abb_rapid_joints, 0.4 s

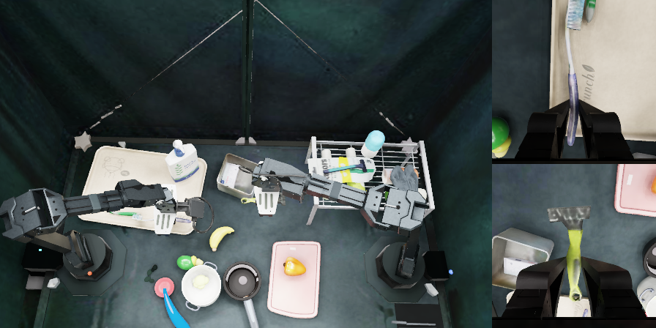R joints -22 16 -12 -2 87 160, 149 -54 157, 2 -3 -100, -100 -1 -2, 16. L joints 27 -9 43 0 55 28, 121 230 43, 2 -3 -100, 100 -2 2, 10. Camera -297 3 1304, 44 0 -90, 3 -100 1
T_ROB_R: MoveAbsJ [-21.7,16.4,-12.4,-1.5,87.4,160.1], vmax, fine, tool0;
T_ROB_R: g_MoveTo 16.2;
T_ROB_L: MoveAbsJ [27.2,-9.4,42.6,0.4,55.3,27.7], vmax, fine, tool0;
T_ROB_L: g_MoveTo 9.7;

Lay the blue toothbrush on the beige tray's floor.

T_ROB_R: MoveAbsJ [-20.4,24.2,-5.6,-0.2,71.6,162.7], vmax, fine, tool0;
T_ROB_R: g_MoveTo 9.7;
T_ROB_L: MoveAbsJ [27.2,-6.0,45.1,0.5,50.9,27.1], vmax, fine, tool0;
T_ROB_L: g_MoveTo 3.3;
